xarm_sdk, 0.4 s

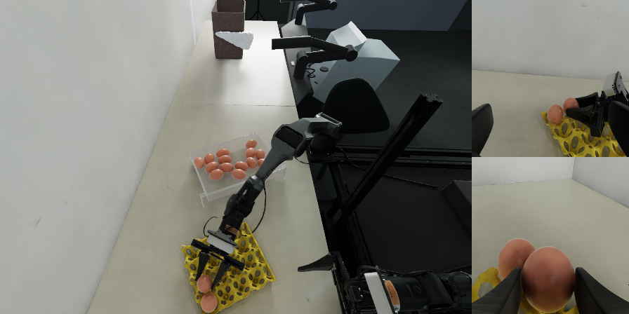R 415 252 66, 37 89 -28, 92 -38 1, 42. L 185 309 224, 99 8 -12, 9 -99 5, 98. Camera 330 399 736, 3 -66 -75, -100 -5 0
right.set_servo_cartesian([415.0, 251.9, 65.6, 178.0, -73.6, 69.6])
right.set_gripper_position(360)
left.set_servo_cartesian([185.0, 309.3, 223.7, 156.3, -82.2, 28.6])
left.set_gripper_position(850)

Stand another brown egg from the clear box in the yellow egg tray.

right.set_servo_cartesian([418.1, 251.0, 65.0, 178.3, -73.8, 68.9])
right.set_gripper_position(302)
